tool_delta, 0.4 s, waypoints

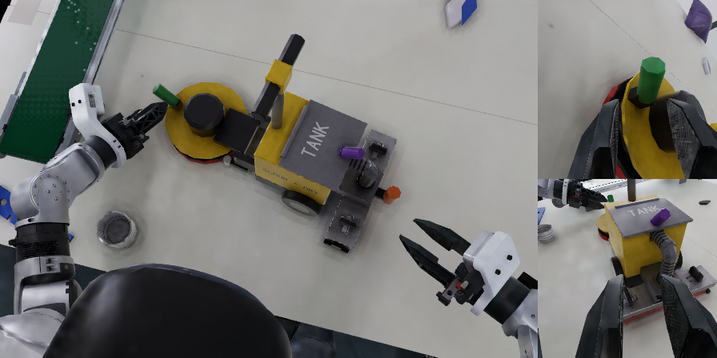R 173 591 104, -70 27 66, 70 6 71, 23. L -172 697 317, 54 41 74, 69 -72 -10, 32. Camera 761, 0 96 28, 100 0 0

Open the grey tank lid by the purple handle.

R522538575504494536501 L501524451487502541501
